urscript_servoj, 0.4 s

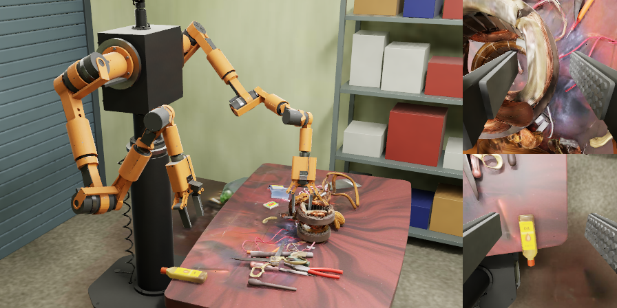R joints 122 -65 -83 -117 29 135 9, 370 -417 226, 25 -2 -97, -6 -100 0, 73. L joints -135 -105 141 -45 -39 68 36, 598 -5 109, 7 -36 -93, -98 -19 1, 49. Camera 938 -1681 939, -32 88 -34, 94 34 0
servoj([2.1235, -1.1428, -1.4423, -2.0506, 0.5040, 2.3519, 0.1611]) # right
rq_move(0) # right
servoj([-2.3574, -1.8274, 2.4613, -0.7883, -0.6799, 1.1952, 0.6273]) # left
rq_move(83) # left

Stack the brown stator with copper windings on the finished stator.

servoj([-2.3849, -1.7959, 2.5166, -0.8462, -0.7342, 1.2244, 0.5786]) # left
rq_move(79) # left
